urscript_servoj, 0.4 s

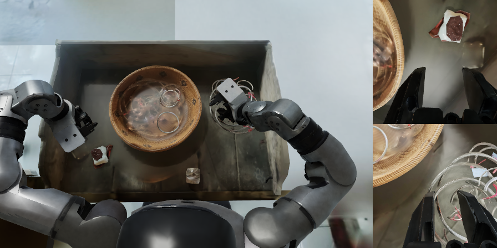R joints -68 -64 46 -10 93 65 -11, 319 -95 95, 43 38 -82, 70 -71 3, 23. L joints -119 89 -128 27 -25 -70 -83, 219 279 128, -12 -8 -99, -56 83 0, 38. Camera 74 -1 665, 32 2 -95, 5 -100 0
servoj([-1.1877, -1.1101, 0.7997, -0.1769, 1.6186, 1.1341, -0.1981]) # right
rq_move(182) # right
servoj([-2.0822, 1.5510, -2.2266, 0.4663, -0.4431, -1.2192, -1.4450]) # left
rq_move(137) # left

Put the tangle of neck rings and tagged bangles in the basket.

servoj([-1.0905, -1.1651, 0.7712, -0.1722, 1.6217, 1.0463, -0.3220]) # right
rq_move(180) # right
rq_move(134) # left
